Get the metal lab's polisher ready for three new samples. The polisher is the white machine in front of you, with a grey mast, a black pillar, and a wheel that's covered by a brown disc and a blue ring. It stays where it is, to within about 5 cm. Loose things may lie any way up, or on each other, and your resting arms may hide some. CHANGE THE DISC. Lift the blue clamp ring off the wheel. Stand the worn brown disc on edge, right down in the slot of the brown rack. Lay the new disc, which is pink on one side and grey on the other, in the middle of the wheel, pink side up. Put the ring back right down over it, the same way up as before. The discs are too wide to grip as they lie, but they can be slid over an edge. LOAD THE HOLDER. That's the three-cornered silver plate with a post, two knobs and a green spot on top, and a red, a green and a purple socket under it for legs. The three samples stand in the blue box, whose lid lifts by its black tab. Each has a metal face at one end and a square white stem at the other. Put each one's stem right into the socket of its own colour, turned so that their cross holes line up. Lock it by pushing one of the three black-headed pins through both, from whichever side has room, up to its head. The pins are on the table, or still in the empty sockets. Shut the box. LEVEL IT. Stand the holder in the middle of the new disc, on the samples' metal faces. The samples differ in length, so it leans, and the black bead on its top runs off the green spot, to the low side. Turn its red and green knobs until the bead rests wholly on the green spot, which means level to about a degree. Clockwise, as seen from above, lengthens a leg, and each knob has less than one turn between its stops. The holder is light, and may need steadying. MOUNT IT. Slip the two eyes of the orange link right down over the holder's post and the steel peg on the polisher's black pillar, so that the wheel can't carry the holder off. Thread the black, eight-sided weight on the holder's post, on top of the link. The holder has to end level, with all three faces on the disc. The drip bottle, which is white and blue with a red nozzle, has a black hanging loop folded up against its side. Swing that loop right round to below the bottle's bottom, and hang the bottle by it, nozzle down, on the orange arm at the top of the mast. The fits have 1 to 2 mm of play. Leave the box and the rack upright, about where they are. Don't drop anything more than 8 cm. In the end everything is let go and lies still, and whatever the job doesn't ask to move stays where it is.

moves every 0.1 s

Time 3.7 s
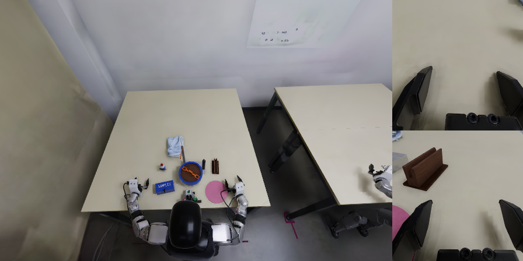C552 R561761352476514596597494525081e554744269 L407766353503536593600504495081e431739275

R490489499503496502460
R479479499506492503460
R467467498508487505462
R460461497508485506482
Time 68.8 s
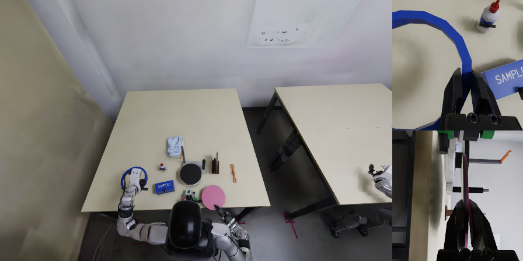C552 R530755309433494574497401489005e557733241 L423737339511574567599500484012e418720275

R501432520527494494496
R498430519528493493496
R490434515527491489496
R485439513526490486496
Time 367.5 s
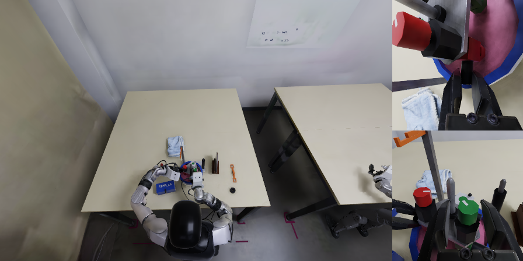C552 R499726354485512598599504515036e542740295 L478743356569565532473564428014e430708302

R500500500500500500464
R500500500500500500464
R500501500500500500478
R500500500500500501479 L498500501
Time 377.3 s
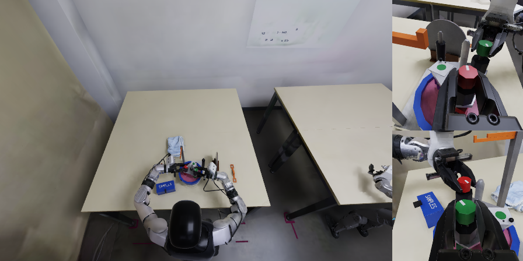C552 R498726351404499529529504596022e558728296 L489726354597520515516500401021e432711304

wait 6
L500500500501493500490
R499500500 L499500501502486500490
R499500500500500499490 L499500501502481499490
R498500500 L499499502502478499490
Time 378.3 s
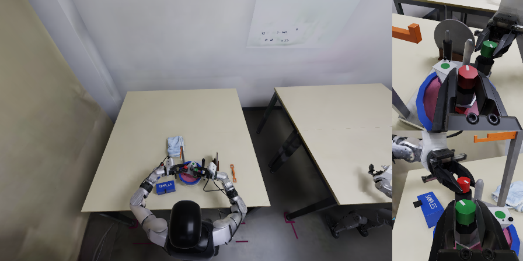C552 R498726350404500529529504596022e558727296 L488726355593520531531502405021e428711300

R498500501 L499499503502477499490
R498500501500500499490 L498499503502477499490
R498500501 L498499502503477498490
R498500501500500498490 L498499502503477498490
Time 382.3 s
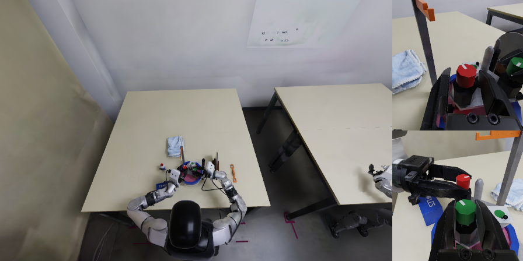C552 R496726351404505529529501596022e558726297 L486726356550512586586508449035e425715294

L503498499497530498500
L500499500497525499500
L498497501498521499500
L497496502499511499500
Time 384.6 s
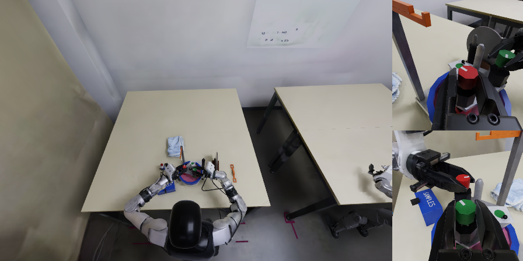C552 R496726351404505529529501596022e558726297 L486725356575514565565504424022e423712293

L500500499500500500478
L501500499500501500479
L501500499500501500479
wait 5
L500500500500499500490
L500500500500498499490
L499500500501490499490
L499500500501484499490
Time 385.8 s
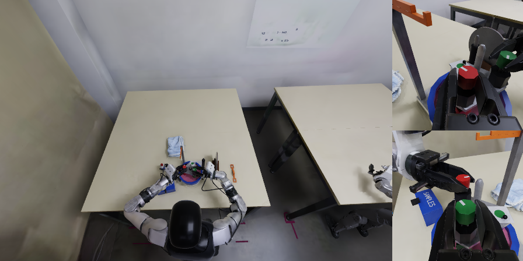C552 R496726351404505529529501596022e558726297 L486725356571513570570504428021e423713293

R499500500 L498500501502478499490
L498500501502477499490
R499500499500500499490 L497500500503476499490
L497500499502476499490
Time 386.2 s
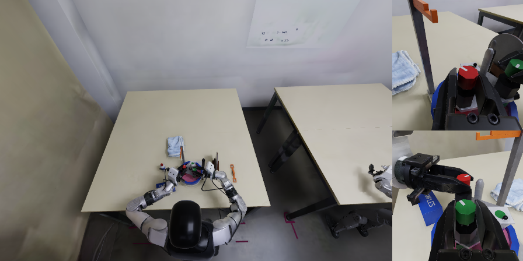C552 R496726351404505529529501596022e558726297 L485725357549511587587504451021e425716294

R499500499 L497500499502476500490
R498500499500499499490 L497500499502477500490
L497500498502477500490
R498500499500499498490 L496499498503477500490
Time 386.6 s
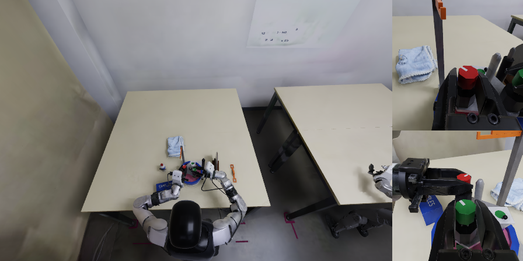C552 R495726351404506529529500596022e558726297 L484725357522510597597503478021e431721299

L497499498503479501490
L497499498502481501490
L498499499502488502490e516513504
L499499499502495502490e508509500
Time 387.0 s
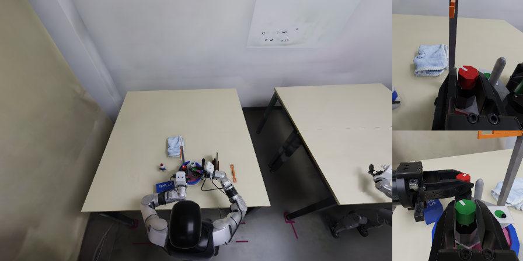C552 R495726351404507529529500596022e558726297 L483725357502509600600502498021e438725302

L500498499502499502490
hold
hold
hold
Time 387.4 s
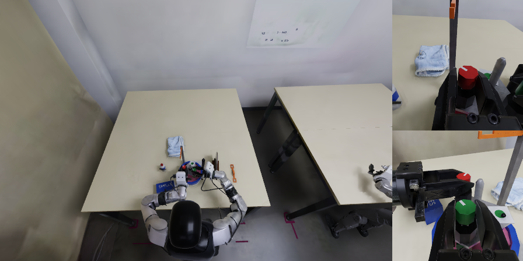C552 R495726351404507529529500596022e558726297 L483725357502509600600503498021e438726302

L501499498
hold
hold
hold
hold
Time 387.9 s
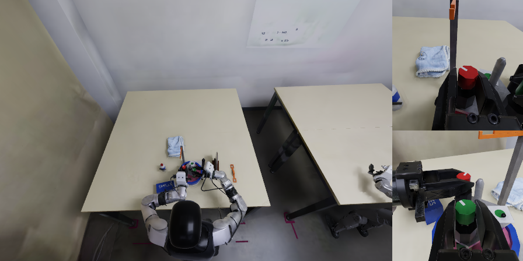C552 R495726351404507528528500596022e558726297 L483725357501508600600504498021e438726302

hold
R500500501500501500515 L501500500501500500515
R500500501500501500515 L501500500500500500515
R500500500500500500513 L501501500500500500513
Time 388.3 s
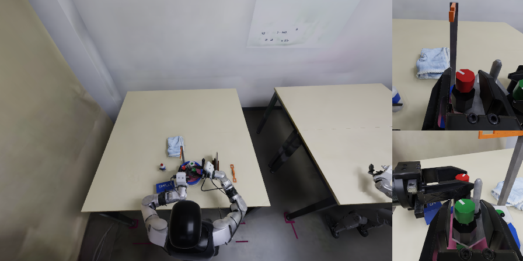C552 R495726351404508529529500596034e558726297 L483724357501506600600505499033e438726302

L500502500
L500502500
L500502500
L500502500
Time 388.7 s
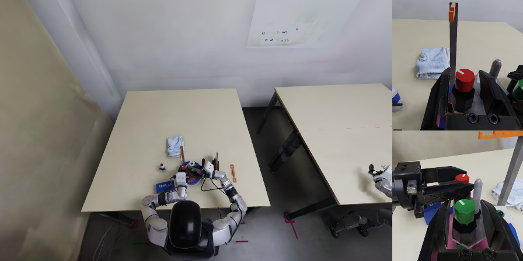C552 R495726351404508529529500596036e558725297 L483724357501506600600505499035e438726302

L500502500
L500502500
L500502500
L500502500
L500502501
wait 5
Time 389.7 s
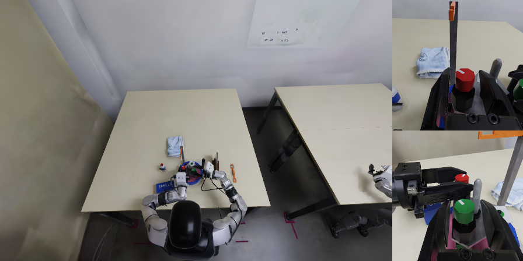C552 R495726351404508529529500596036e558725297 L483725357501507600600505499035e438726302

hold
hold
hold
R510498497500500500511 L500498491
R520496494500500500511 L500496482
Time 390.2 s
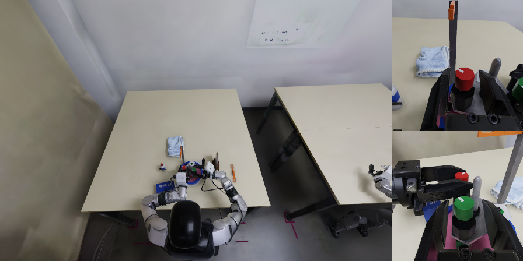C552 R497727350405509529529500596043e560725296 L483724356501507600600504498035e438726302

R533489495501508504506 L500494474
R537481496503515509500 L499494472
R540480501503525513500 L499496479e501512492
R539479504504530514500 L499498487e502514492
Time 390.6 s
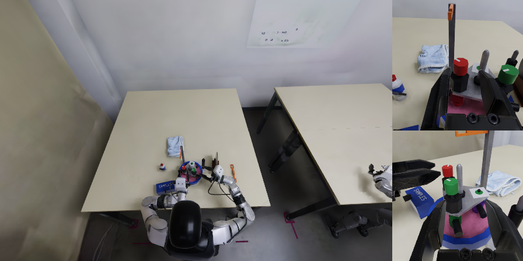C552 R511725350413503549549504587046e566726286 L484723348502508600600504497035e438727301

R540482507502534514500 L497498495
R542485507501536513500 L498495499
R544493506498538511500 L499498499
R546499504496538509500
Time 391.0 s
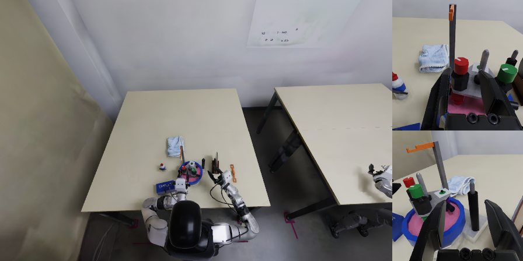C552 R526725352443496582581514557046e569728274 L484722347502508600600504498035e439730299

R546506502492538507500 Le503511493
R547513500490537506500 Le504513492
R546521497487537505500 L498498500
R546528495486537504500 L498497500
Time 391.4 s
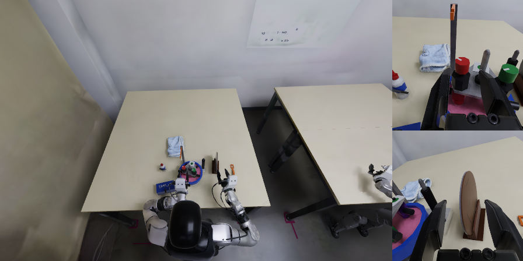C552 R541730353480504598595523519046e568730267 L483722347501508600600504498035e440732298

R544533493484536502500
R543538491483536500500 Le504509494
R539542491481535499500 Le505511492
R536544493481536498500
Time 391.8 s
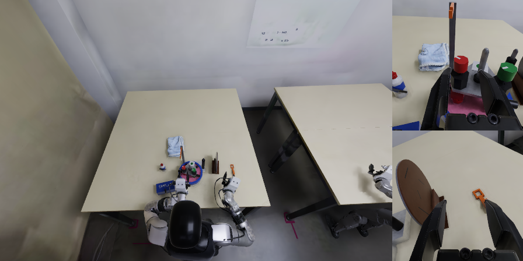C552 R557742351528525593591524467046e563736269 L483722347502508600600504498035e441735296

R529545500481535495500 L498497500
R522544505481534494500
R514539510483529492500 Le504508494
R509534511484526492500 Le506510493
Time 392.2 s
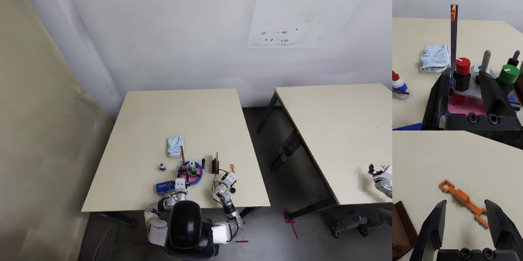C552 R563755355560539570572512432046e554741281 L483722347502508600600504498035e442736296

R504524510488518492500
R501516508492513493500 L498499499
R501509504495507494500
R498504503498503496500
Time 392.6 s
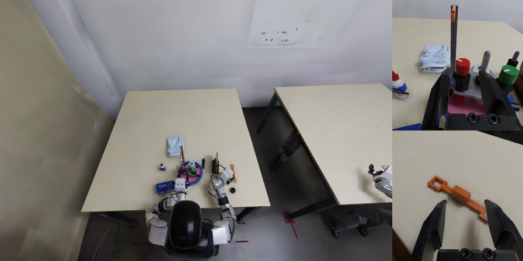C552 R564761357572541556561501421046e546741290 L483722347501507600600504498035e443737294

R497501504499501496500 Le506508493
R494500507499501496500 Le507509493
R495499505499501497500
R497499502e493502502 L499498500
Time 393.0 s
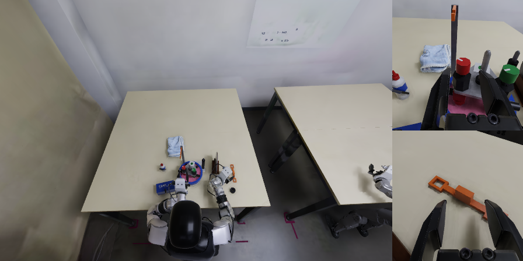C552 R563761359574541554559499419046e544741292 L483722347501507600600504499035e444739293

R497498501e495503499
R498498501
R499498501500498497500
R497498501
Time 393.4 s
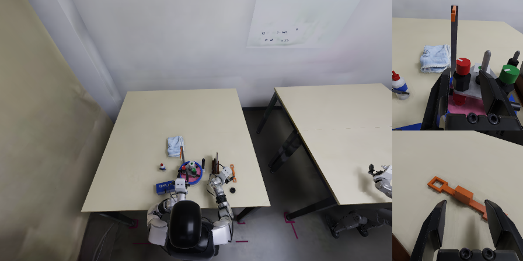C552 R563761359575540553558499419046e543741292 L483722347501507600600504499035e444739293

R497498501
R497498501
R497498501
R497498501
R497498501
R497498501
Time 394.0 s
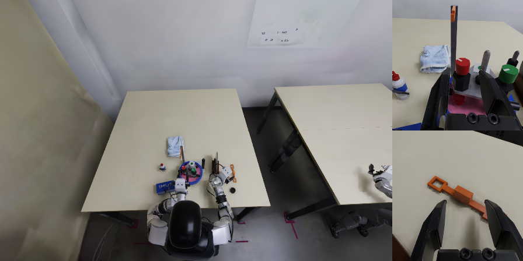C552 R563761359575540553558499419046e543741292 L483722347501507600600504498035e444739293

R497498501
R497498501
R498499500
hold
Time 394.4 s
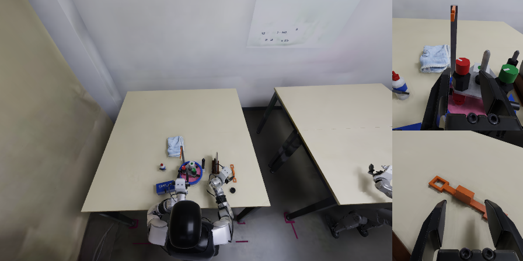C552 R563761359575539554559498420046e543741292 L483722347501507600600504498035e444739293

hold
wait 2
R504502504
R510505506500501500500
R513508508
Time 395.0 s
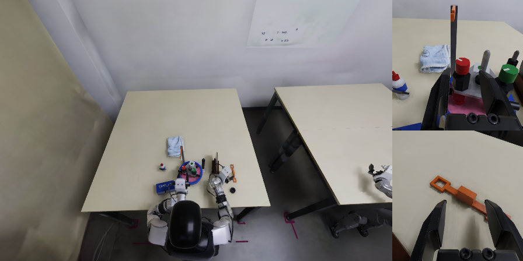C552 R564762360574539555560498420046e543741292 L483722347501507600600504498035e444739293

R514508507
R512508506
R509505504
R507504503
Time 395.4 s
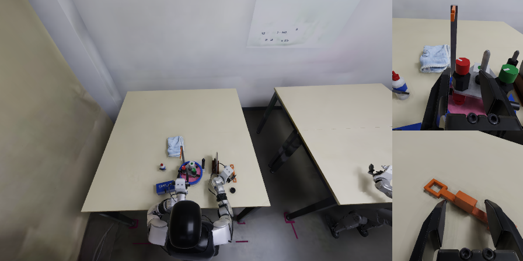C552 R567765362575539554559497419046e543740294 L483722347501507600600504498035e444739293

R506504504
R507504504
R507505504
R505503503
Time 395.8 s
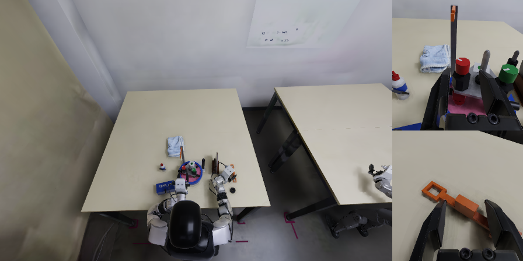C552 R569766363575539554559498419046e543739295 L483722347501507600600504498035e444739293

R503503502
R501503500
R501503500
R501503499
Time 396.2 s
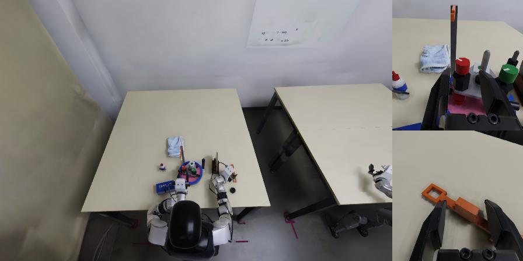C552 R569766364575538554559498419046e542739296 L483722347501507600600504498035e444740292

R500503499
R500503499
R500503499
R500503499
R500503499
R500503499
R500503499
R500503499
R500503499499500501460 L500511491494503497500
R500502499499500501460 L500521483488506494500
R499503500499499501467 L494531476481506490500
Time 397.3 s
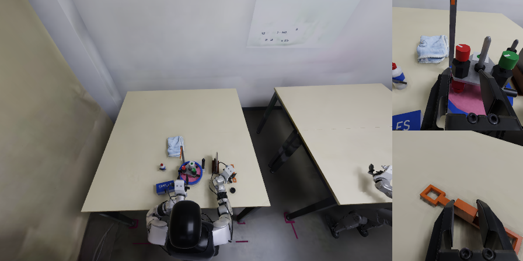C552 R570766364576538553558498419026e542739296 L483726344504514599600502496035e443741290

R498503500499499501475 L487533476479503488500
R498503500499499501475 L478533478478499485500e483507465
R499502500500499501475 L471530482478497482500e480502463
R499502500 L467513491485497481500
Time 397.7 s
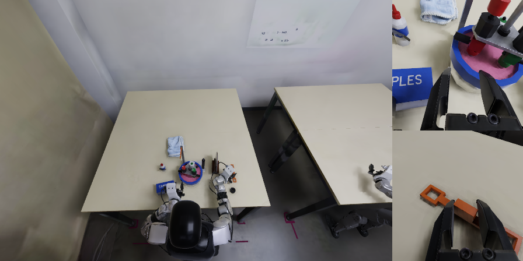C552 R570766364576538553558498419026e542739296 L476739336507539592599484499035e438743277

R499502500 L466498498493498481500
R499496500 L465480505504502485500
R500490500 L463470508511504489500
R511471504500495501490 L457464509516507498500
